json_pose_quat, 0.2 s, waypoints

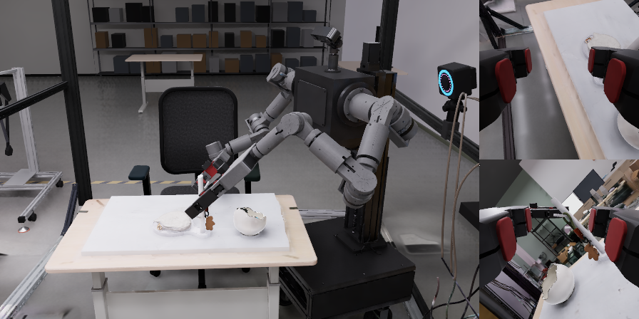R 508 -101 187, 39 90 20, 67 -13 -73, 106. L 632 218 224, 54 -45 -71, -63 -77 1, 106. Camera 989 1614 912, -32 -88 -34, -94 34 0
{"right": {"position": [0.508, -0.101, 0.187], "rotation": [0.650, -0.624, -0.101, -0.422], "gripper": 0.106}, "left": {"position": [0.632, 0.218, 0.224], "rotation": [0.131, 0.871, -0.310, 0.358], "gripper": 0.106}}

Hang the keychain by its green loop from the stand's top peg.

{"done": true}
